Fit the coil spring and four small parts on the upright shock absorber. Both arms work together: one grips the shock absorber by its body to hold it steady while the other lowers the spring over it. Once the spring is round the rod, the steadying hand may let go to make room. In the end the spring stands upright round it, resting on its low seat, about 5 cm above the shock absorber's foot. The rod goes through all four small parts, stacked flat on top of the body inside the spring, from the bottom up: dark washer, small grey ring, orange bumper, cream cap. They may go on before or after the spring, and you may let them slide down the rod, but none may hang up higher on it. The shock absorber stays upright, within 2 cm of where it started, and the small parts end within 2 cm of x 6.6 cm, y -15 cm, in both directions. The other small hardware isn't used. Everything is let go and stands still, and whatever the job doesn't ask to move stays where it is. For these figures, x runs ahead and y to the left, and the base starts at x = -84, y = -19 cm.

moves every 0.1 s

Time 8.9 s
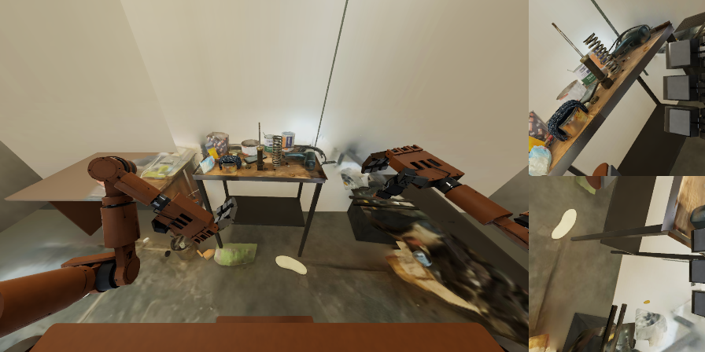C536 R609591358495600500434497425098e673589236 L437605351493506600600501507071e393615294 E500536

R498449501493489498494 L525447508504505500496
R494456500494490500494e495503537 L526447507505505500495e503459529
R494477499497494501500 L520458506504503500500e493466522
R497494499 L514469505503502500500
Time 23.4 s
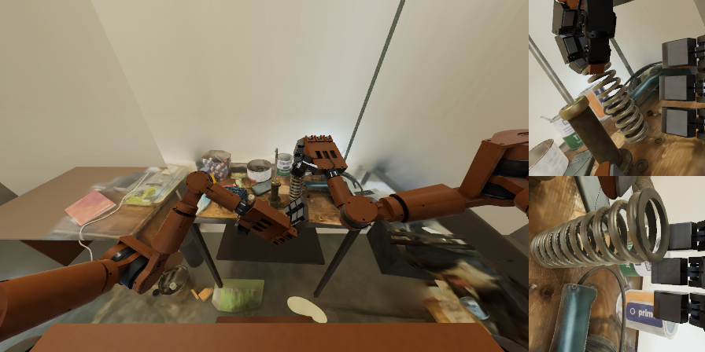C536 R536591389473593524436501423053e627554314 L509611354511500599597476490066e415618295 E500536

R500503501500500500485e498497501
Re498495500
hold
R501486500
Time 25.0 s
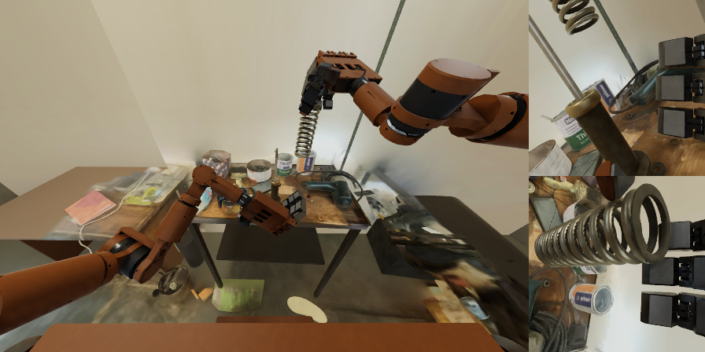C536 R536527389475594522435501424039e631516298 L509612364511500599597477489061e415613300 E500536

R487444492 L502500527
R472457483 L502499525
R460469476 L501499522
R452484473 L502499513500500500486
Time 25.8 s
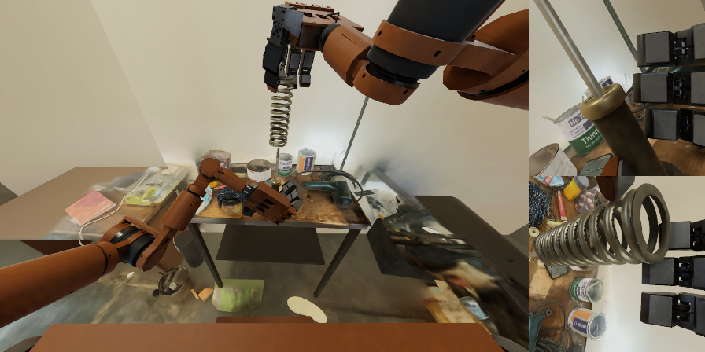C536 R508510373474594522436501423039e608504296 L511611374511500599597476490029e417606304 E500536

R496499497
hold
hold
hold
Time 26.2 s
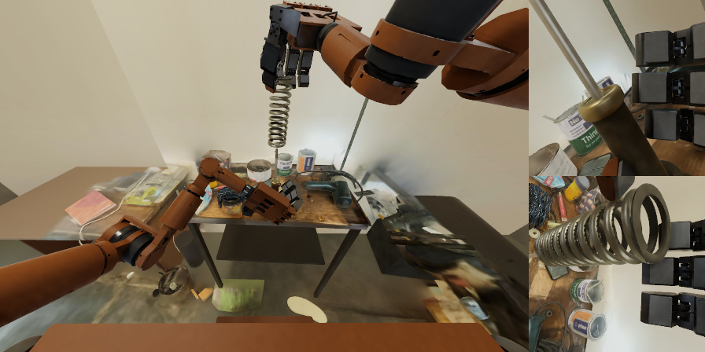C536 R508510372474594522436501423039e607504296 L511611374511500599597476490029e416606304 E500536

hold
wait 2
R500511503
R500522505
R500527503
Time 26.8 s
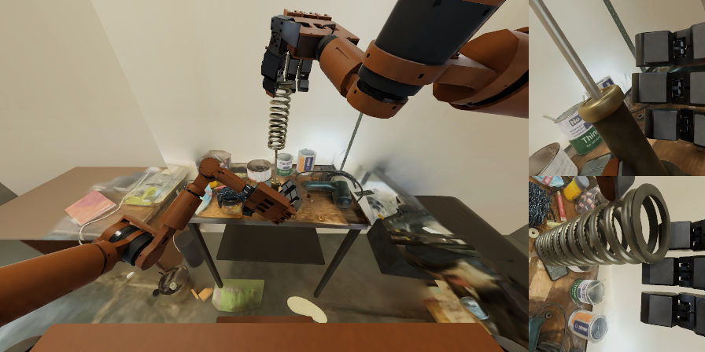C536 R508515374474594523436500423039e607505297 L511611374511500599597477490029e416606304 E500536

R500530501
R500538501
R501543501
R500546501
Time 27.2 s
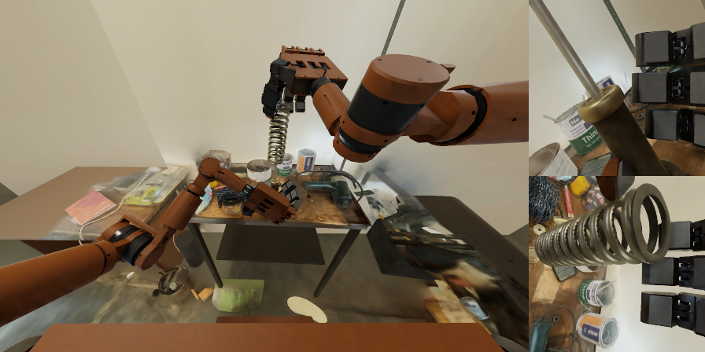C536 R508531374473594523436501423039e606510302 L511611374511500599597477490029e416606304 E500536

R500546500
R500540500 L500500500500500500516e494498503
R501533501 L499500500500500500516e493497503
R500517500 L498500500500500500519
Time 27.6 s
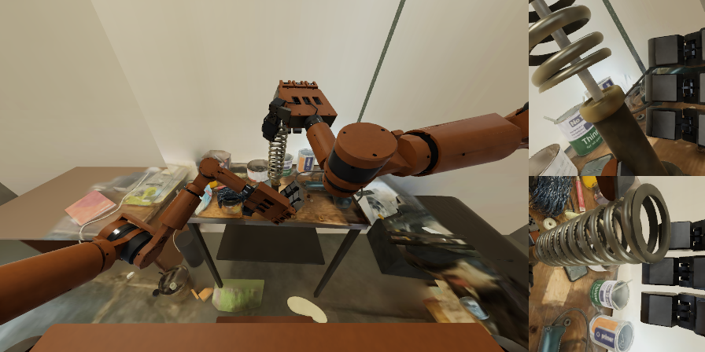C536 R508547374474594522436500423039e603516306 L511611374511500599597476489050e414606305 E500536

R500505500 L498501500500500500515
L498501496499500500508
L498500493
L497500482
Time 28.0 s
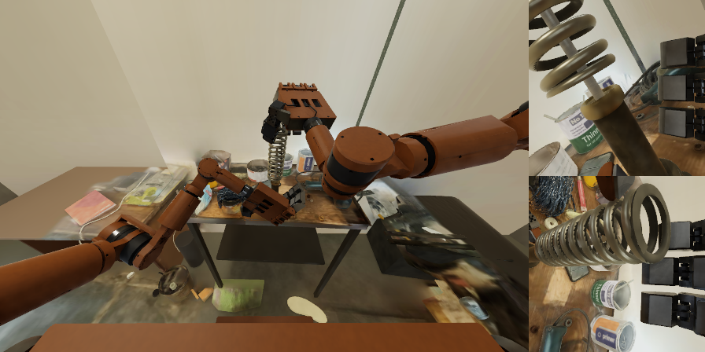C536 R508548374474594522436501423039e603517307 L510611372510500599597476490062e414607304 E500536

L496501472
L497502472
L497501476
L498501487
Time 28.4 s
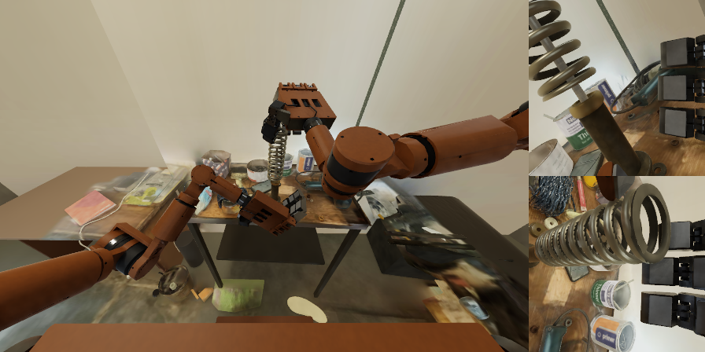C536 R508548374474594522436501423039e603517307 L509611363510500599597476490063e411612301 E500536

L499501496
hold
hold
hold
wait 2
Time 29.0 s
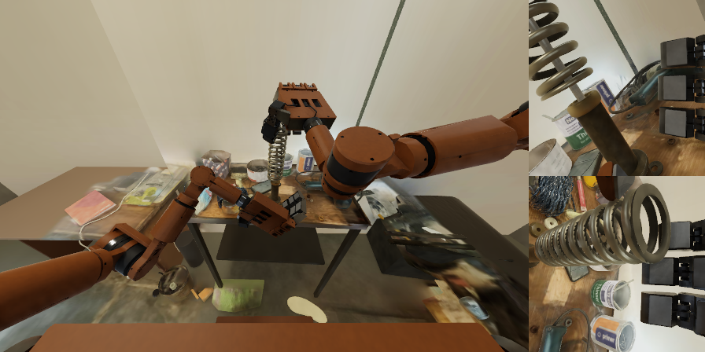C536 R508548374474594522436501423039e603517307 L508611361511500599597476490063e410613300 E500536

hold
hold
R502507500
R503513499
R502518499
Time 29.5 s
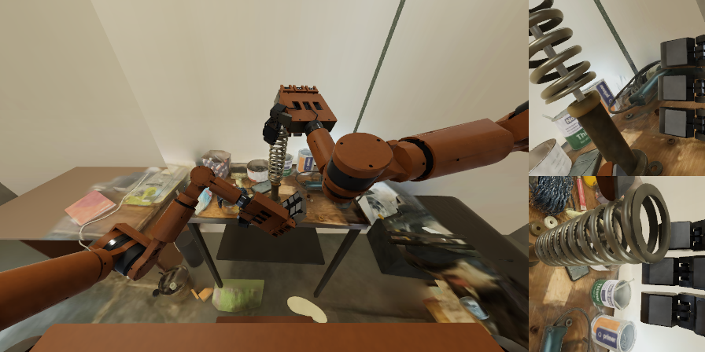C536 R509550374474594523436501423039e603518307 L508611361511500599597476490063e410613300 E500536

R501520500
R500520500
R500521500
R499523500
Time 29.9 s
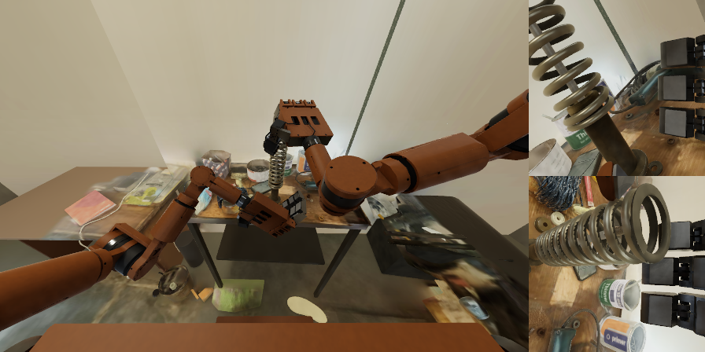C536 R509558374474594522436501423039e601522310 L508611361511500599597476490063e410613300 E500536

R500526500
R500534500
R500542500
R499535499
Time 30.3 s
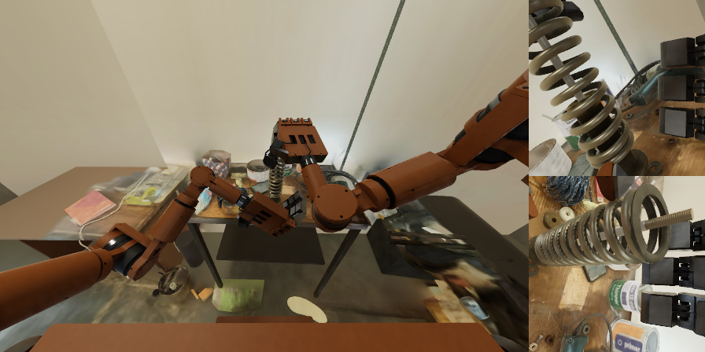C536 R509574374474594522436501423039e597530313 L508611361511500599597476490063e410613300 E500536

R500525500
R500517500
R500514500
R499508500500500500513
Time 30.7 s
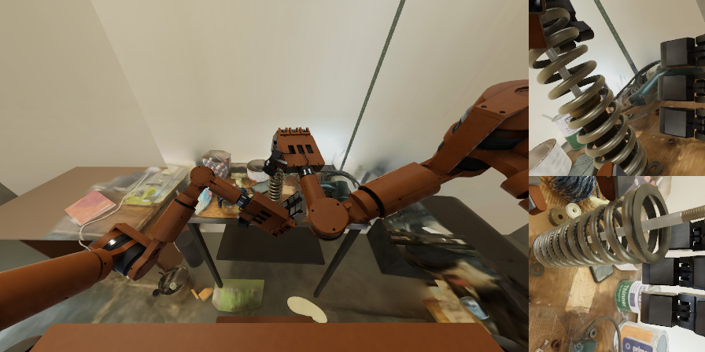C536 R509579374473594523436501423044e595535315 L508611361511500599597476490063e410613300 E500536

R499505499499500500513
R499503499499500500522 L500500499499496500505
R500502499500500500519 L500499498497492500505
R499501498500500500525 L501498497495488499506
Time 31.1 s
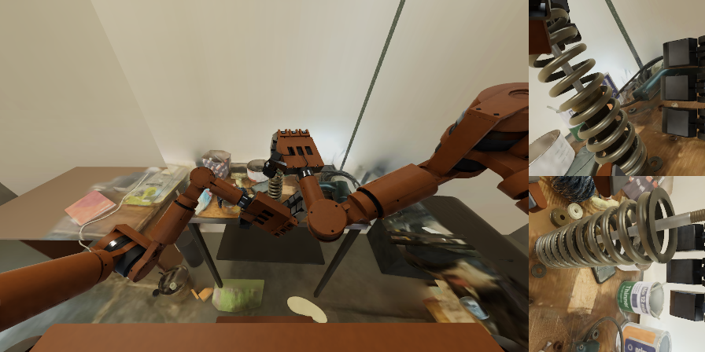C536 R508580374473594523436500423078e595536315 L508611361502505600597476499069e411613299 E500536

R499501498500500500518 L501497498493485499507
R499501499500500500505 L501497497493484499506
Re503506502 L501496497493484499507
R500488500e507498500 L501497497493484500507
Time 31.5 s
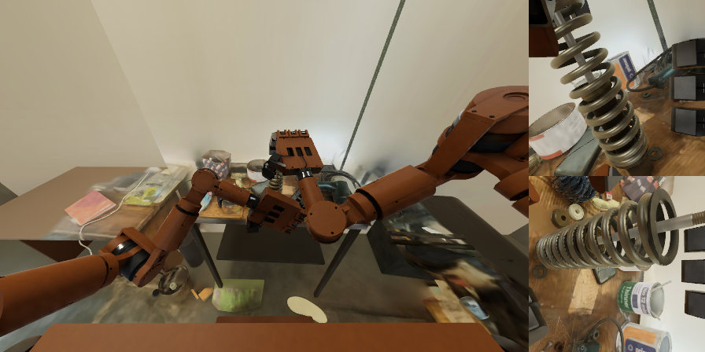C536 R508580373474594522436500423090e595536315 L508611359478517596594476525080e416614297 E500536

R501475500 L501496497494484500507
R501459500 L501496497494484500507
R500450499 L501496498493484499506e509491504
R501447499 L501496498493484499506e508489506
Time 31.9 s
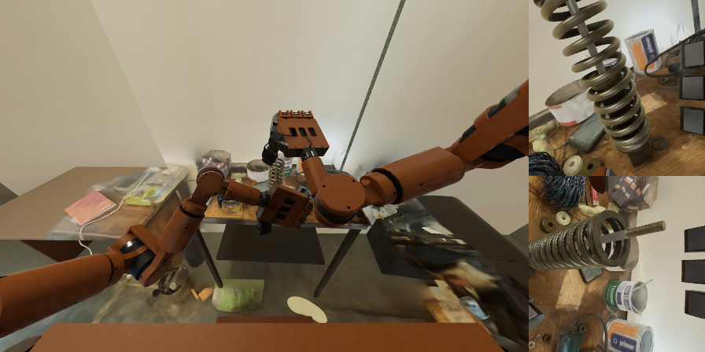C536 R508563373473594523436500423090e600527312 L508610358456528585584480550091e422612297 E500536

R502447499499501499500 L500495499494484500507
R516464493494505496495 L500496498494484500507
R528481487489508494495 L500496498493484500506
R533495486487510493495 L501496497493484500507e509482509
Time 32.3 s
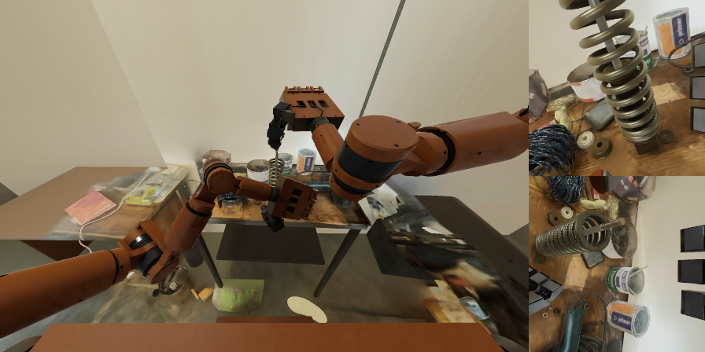C536 R516550370482597515430497429081e605516306 L508608356437537569569486571103e429608298 E500536

R533501486487510493493 L501496497493484500506e506479512
R533503485487510493496 L499498501495486500505
R533503485487509493494 L497501503496487500500
R526503489490507494500e506486488 L495507506497492500500e494492508
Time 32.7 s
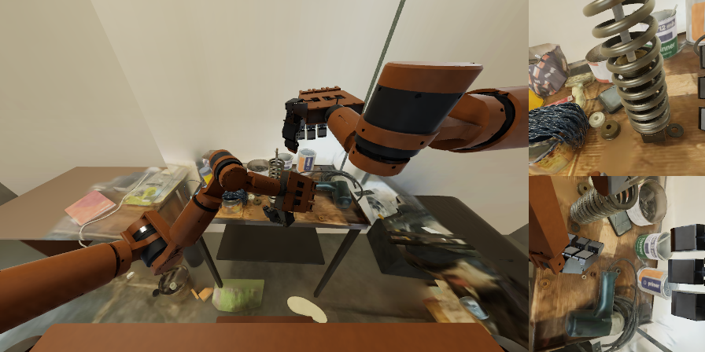C536 R528551364493600500421494439074e608511302 L508608356426542553555492583110e432603300 E500536

R519502492493506496500e502489491 L492512510499497500500e483495511
R510501495496503498500 L491513511
R502501498 L492513510
L495508505
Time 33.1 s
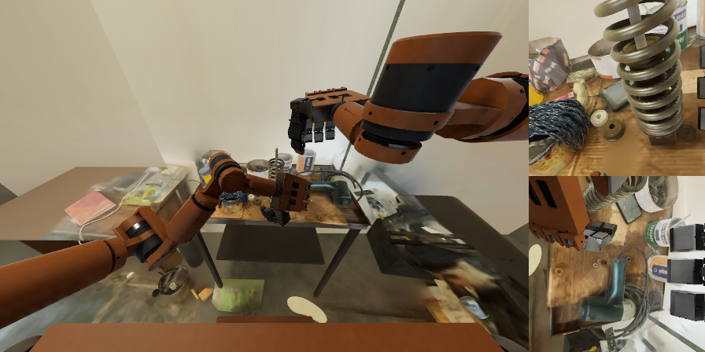C536 R533552362496600494418493444073e609508299 L504614361424542550552493585110e426603303 E500536

L498503501e495496504
Le496495504
hold
hold
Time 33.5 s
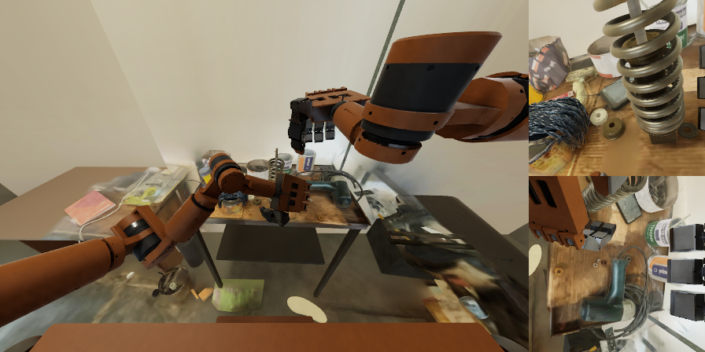C536 R533552362496600494418493444073e609508299 L504614361425542550553493585110e424602303 E500536

hold
L497503502
L494506504
L492507505
L492507504e486498506
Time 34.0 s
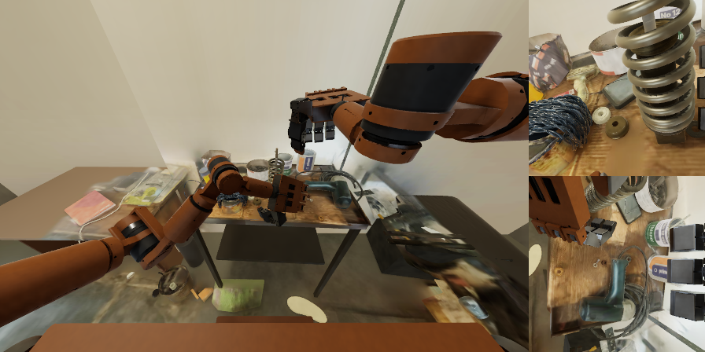C536 R533552362496600494418493444073e609508299 L502617362424542550552493585110e422603304 E500536

L494507504e487496506
L496506504
L498506504
L500506504
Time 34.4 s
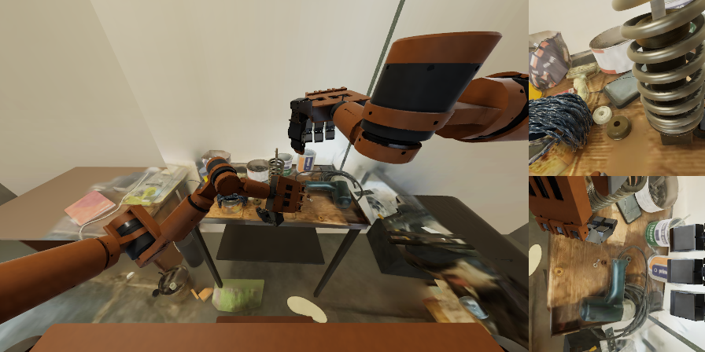C536 R533552362496600494418493444073e609508299 L500618364424542550552493585110e418603305 E500536

L500506503
L500505503e495496504
L500505502e494495505
L499505501
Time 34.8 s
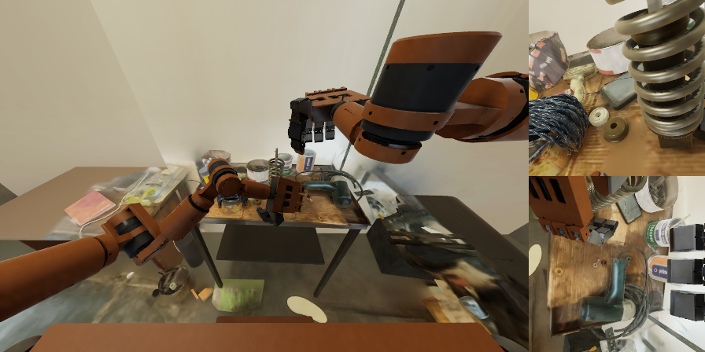C536 R533552362496600494418493444073e609508299 L501620365425542551553491585109e417603305 E500536

L499504500
L500502499
hold
L499502499
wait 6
L502501497
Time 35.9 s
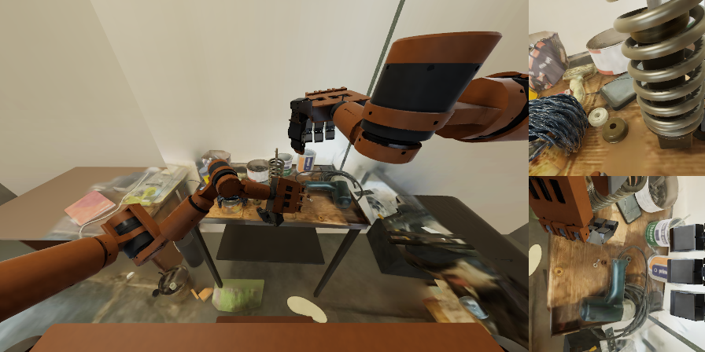C536 R533552362496600494418493444073e609508299 L501620365425541552553491584109e417603305 E500536

L504502495
L505502494
L506502492
L508502490
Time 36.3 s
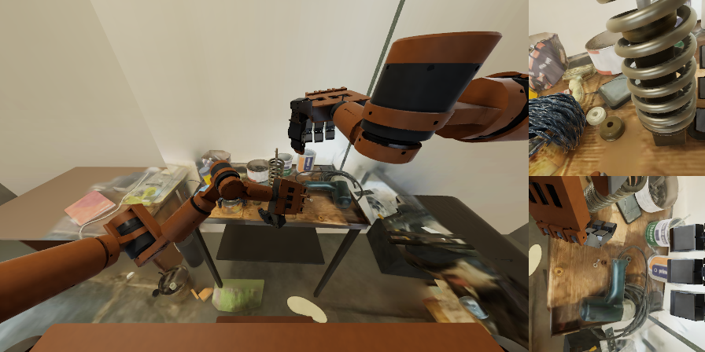C536 R533552362496600494418493444073e609508299 L503621364425541552553491584109e418603305 E500536

L510502489499501500500e503495502
L511502487499502500500e502494503
L511501487
L510502486499502500500
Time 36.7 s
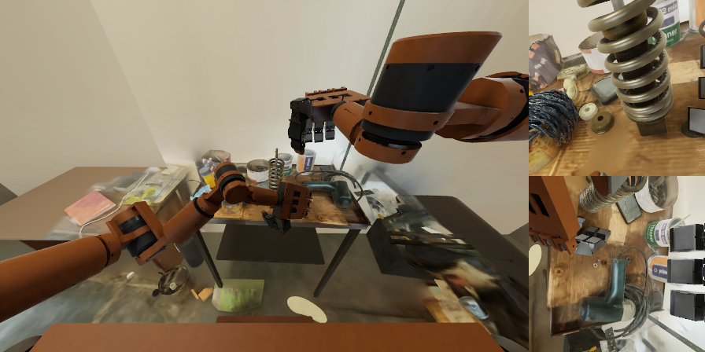C536 R533552362496600494418493444073e609508299 L507621360426540554555491583109e419602305 E500536

L509502486500503500500
L506502485500504500500
L504503485500505499500
L501503485501505499500
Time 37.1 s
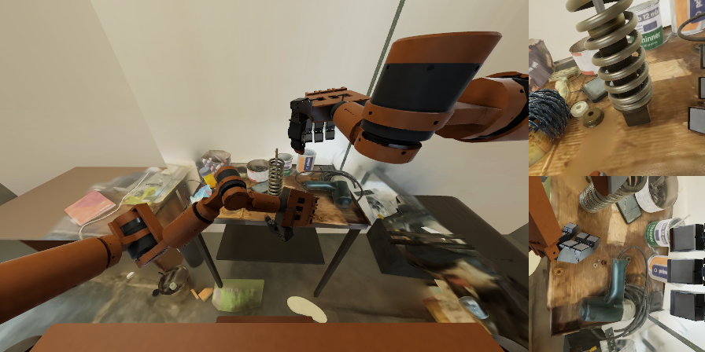C536 R533552362496600494418493444073e609508299 L510621354430540560561489579109e419603304 E500536

L499503487501505499500e487501503
L499503487500505499500e487500503
L498503488500505499500
L499503492
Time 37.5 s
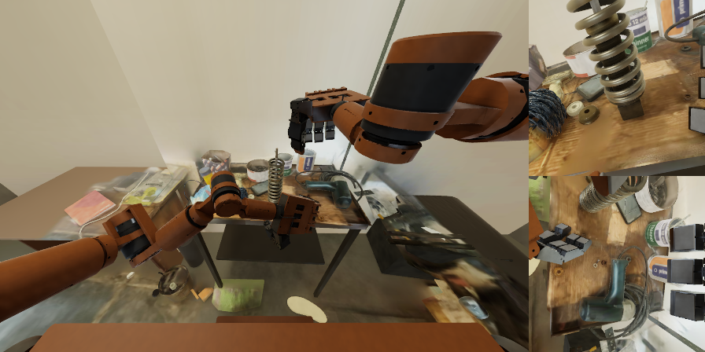C536 R533552362496600494418493444073e609508299 L510621349435539566566486573109e415604305 E500536

L499503497
L500493498
L500484498
R500514499500500500493 L507497492503503497476
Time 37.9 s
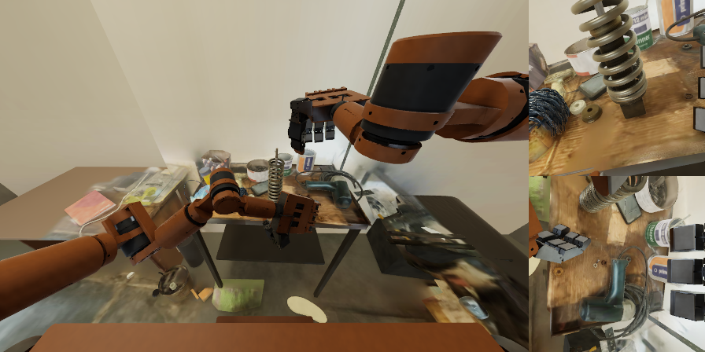C536 R533552362495600494418493444069e609509300 L510619348436540566567486573096e414604305 E500536

R500529498500500500493 L516513485506507494477
R500545496500500499496 L520527479507509491472
R499553495500500499494 L522533476509510490466
R499558494499500499496 L521536477509511490481
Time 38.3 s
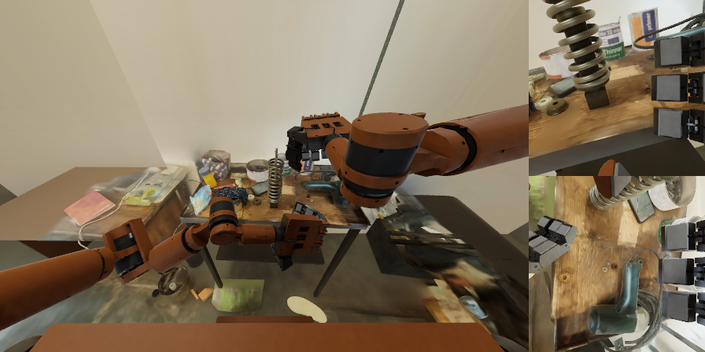C536 R533571361495600494418493444058e604515305 L519630339451538579574469560038e407615298 E500536

R499557494500500500493e479518513 L521535480508511490472
R500558494500500499496e477520513 L519535487508510490490e475517483
R500557495500500499493 L516536493508510490483e475503497
R496558495 L516532494507511489500
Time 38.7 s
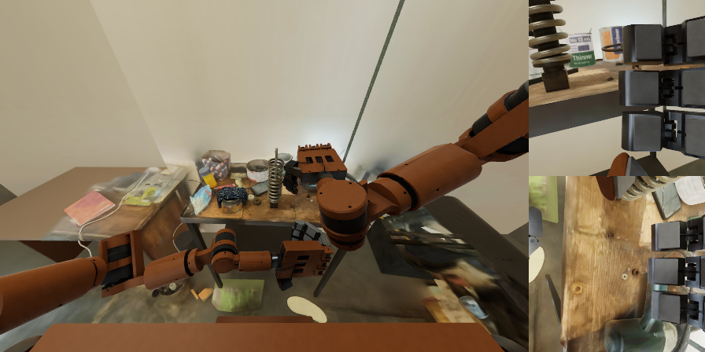C536 R532595359495600494417492444049e595525311 L528644334471532590577451541009e399617295 E500536

R497534497 L505521503504506493500
R495533497 L501522514505504494500
R491545499 L508527517509508491500e536429541
R486558498 L510529521513513490500e537468515
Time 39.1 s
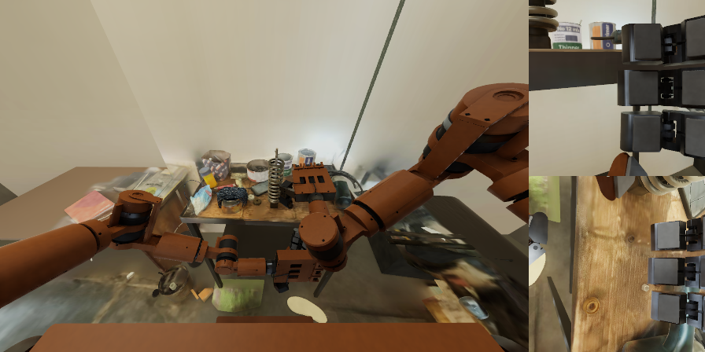C536 R529613358495600494417493444049e587538315 L530657338484529594573440531009e404594311 E500536

R487547499 L510522518513512491500
R490539498e491542506 L509521512509509492500
R495530499e499539506 L506514512505506495500
R498526499 L503506514503503498500
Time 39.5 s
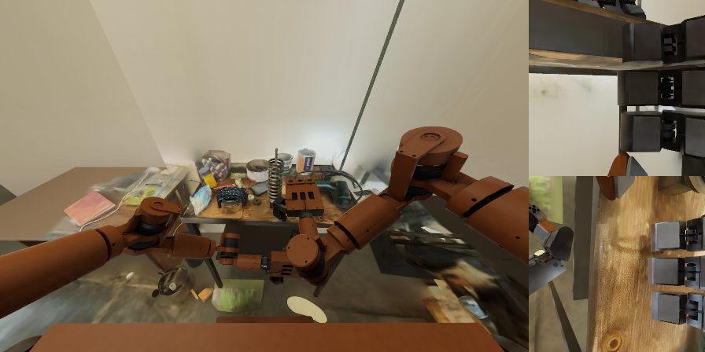C536 R526628357495600493418493444049e582553317 L532664345496519598570431516009e413597309 E500536

R500513500 L502501509e502505497
R501504500 L501500502e498505498
hold
hold
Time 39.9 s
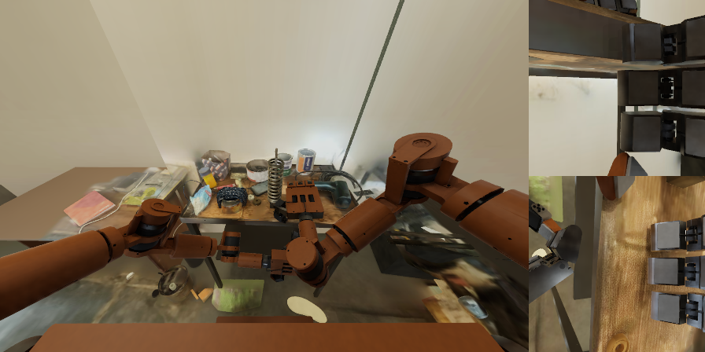C536 R526631358496600493417493444049e582556317 L533664346497517598570430514009e414598309 E500536

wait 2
R500504501 L498499503
R500508501 L496498504
R500510500 L495498505
R500509498e507520502 L495498505
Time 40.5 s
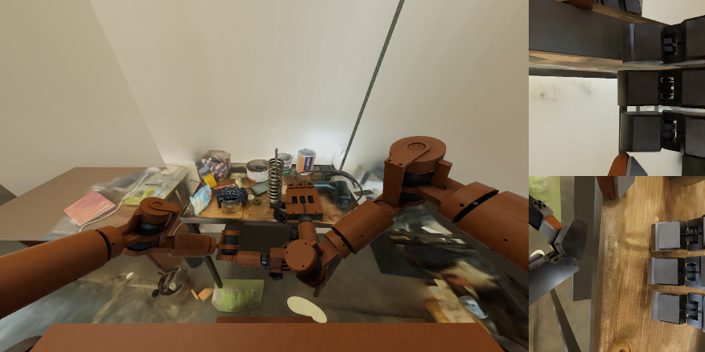C536 R526632358495600494417493444049e582557317 L532664347497518598570430515009e413597309 E500536

R500505493e508521502 L496498505
R499503490 L496498505e491503499
R500502488 L497499502e491505498
R499501488 L498500501
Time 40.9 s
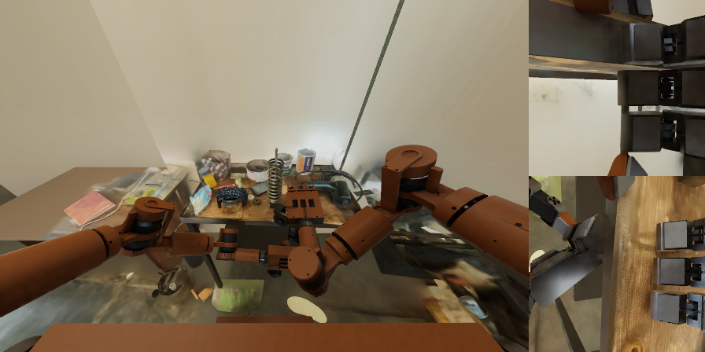C536 R526634355495600495417493444049e583563318 L531662349497517598570430515009e410598309 E500536

R499500489e502513500
R500500489e505516500
R500501494
R500501498
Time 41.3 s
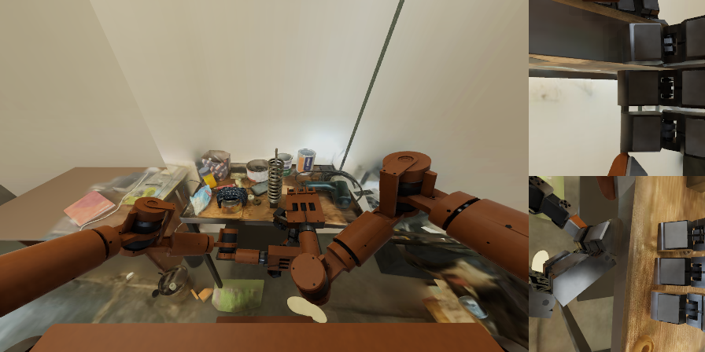C536 R526634351495600495417493444049e583567317 L530663349497517598570430514009e410598309 E500536

hold
hold
L500502503
L500505505
L500504503
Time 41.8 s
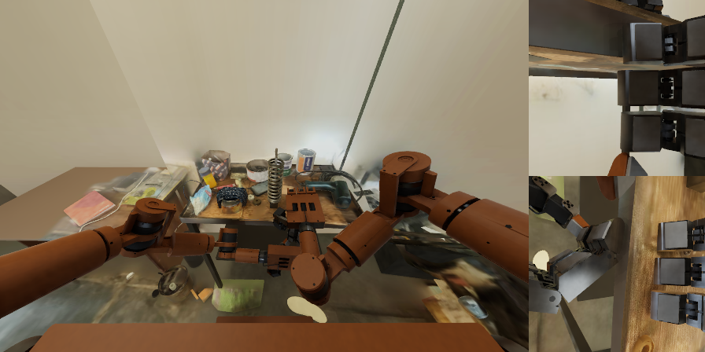C536 R526634351495600495417493444049e583567317 L530664350497518598570430515009e411598309 E500536

hold
hold
hold
R500500497
R500500494
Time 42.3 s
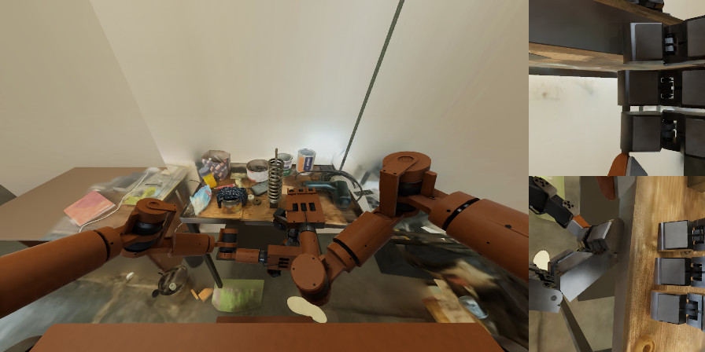C536 R526634350495600495417493444049e583568317 L530664350497518598570430515009e411599309 E500536

R500500493
R499500493e502512499
R499500494e504514499
R499500494
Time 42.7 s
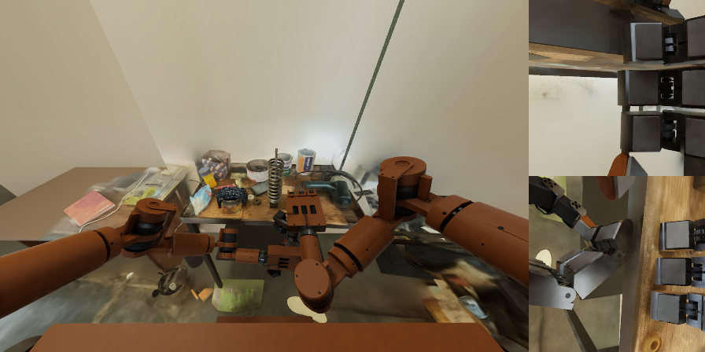C536 R526634348495600495417493444049e583571317 L530664350497518598570430515009e411599309 E500536

R499500493
R499500493
R500500494e502511499
R500500493e503513499
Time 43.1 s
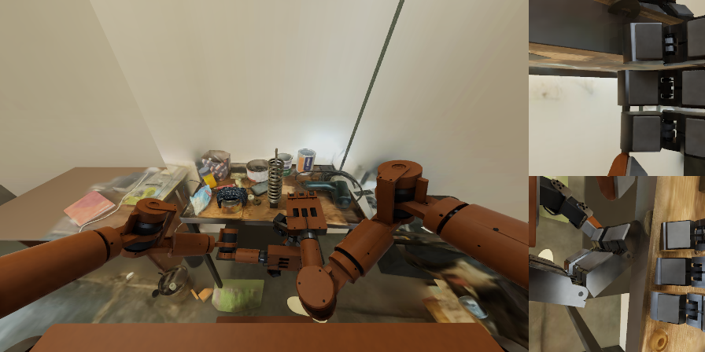C536 R526634345496600495417494444049e583573317 L530664350497518598570430515009e411599309 E500536

R499500493
R499500494
R500500496
Re502505499
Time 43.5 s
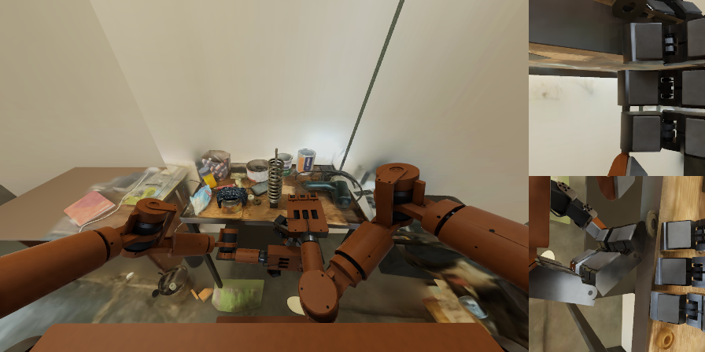C536 R526634343495600495417493444049e583575316 L530664350497518598570430515009e411599309 E500536

Re503505500
hold
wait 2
L497499501
L495498501
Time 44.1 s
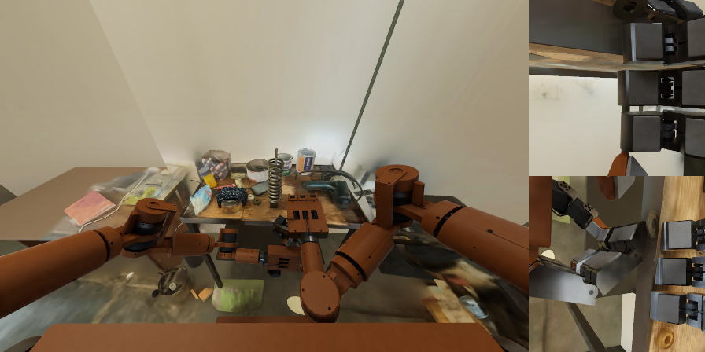C536 R526634343496600495417493444049e583576316 L530664350497518598570430515009e411598309 E500536

L494499501
L494499501
R500500503e507510499 L496499501
R499499505e509512499 Le494505498
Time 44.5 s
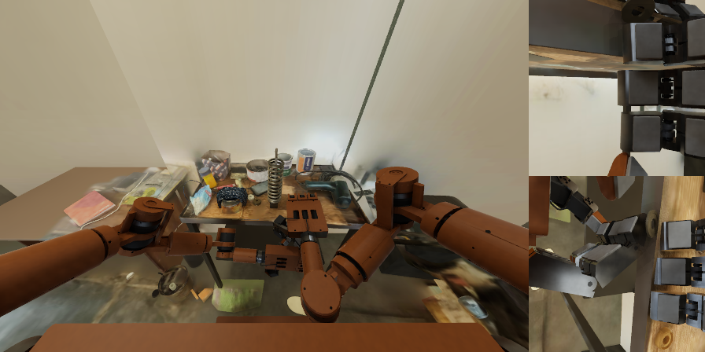C536 R526634343496600494417494444049e584578316 L528664350497518598570430514009e409598309 E500536

R499499505 Le494506497
R500499504
R500498504
R500497504
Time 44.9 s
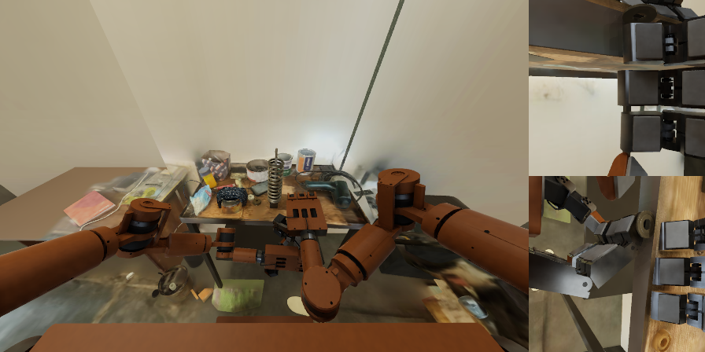C536 R525634344496600494417493444049e586579316 L528664350497517598570430514009e407599309 E500536

R500498503e505505499
Re504507499
hold
hold
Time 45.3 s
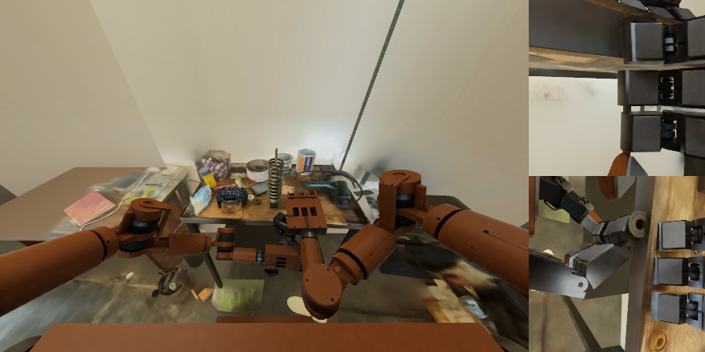C536 R526633345496600494417493444049e587580316 L528664351497517598570430514009e407599309 E500536

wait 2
R499500498
R499500497
R500500496
R499500496
R499500496e501509498
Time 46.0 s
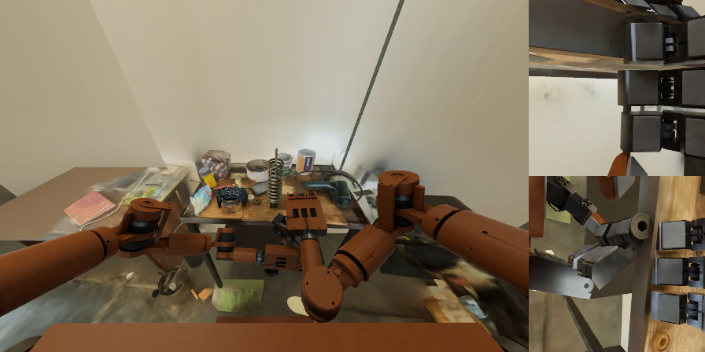C536 R525633344496600494417493444049e586581316 L528664351497517598570430514009e407599309 E500536

R499500496e502511497
R499500497
hold
hold
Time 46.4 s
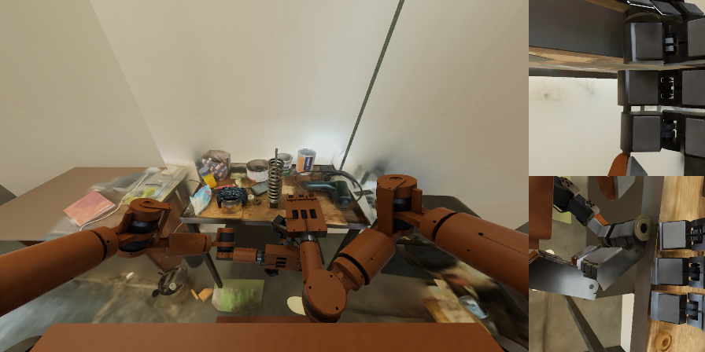C536 R525633343496600494418493444049e587583315 L528664351497517598570430514009e407599309 E500536

hold
R500499503
R500498505
R501494504 L500499500
R501490503 L500498499
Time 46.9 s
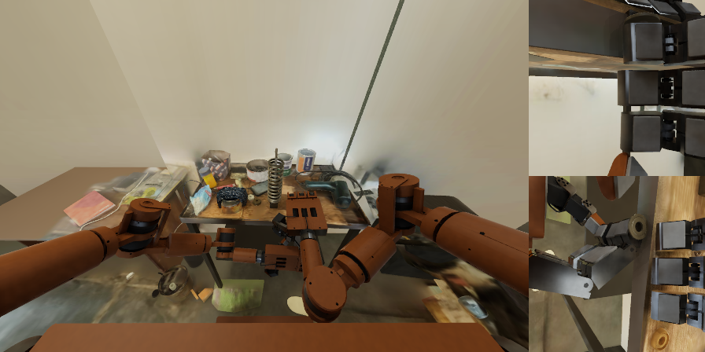C536 R525632344496600494417493444049e588583315 L528664350497518598570430514009e407599309 E500536

R500484501 L500497499
R500480499e503495502 L500496499
R500483499501495500500e511495503 L500498500e494504498
R500487499501491500500 Le495505497
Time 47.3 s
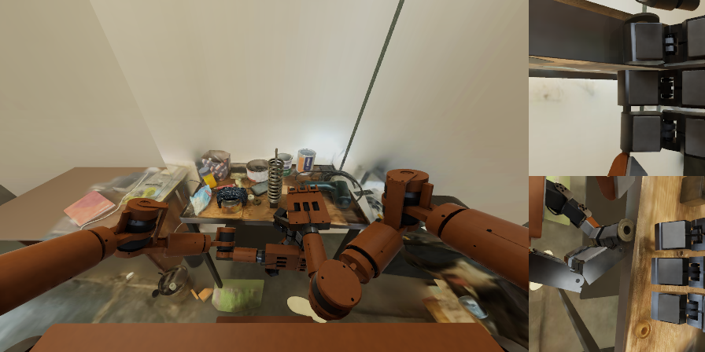C536 R525625343496600494420493440049e591580316 L528662350497518598570430515009e406600309 E500536

R502492500501490499500 L499499497
R502495500502489499500 L499496493
R503497500502488499496 L499495493
R503497501502488500500 L499496494
